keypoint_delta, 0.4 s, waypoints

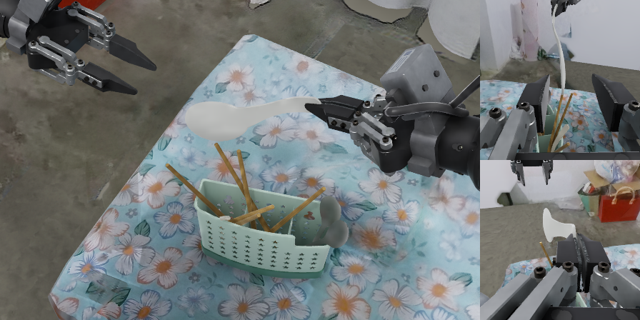R 75 470 382, -75 36 56, 62 6 79, 4. L -112 494 444, 89 16 -43, -42 -10 -90, 42. Camera 868, 0 83 56, 100 0 0

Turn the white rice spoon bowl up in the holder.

R501546473499430526495433517 L501490522494478494491485466
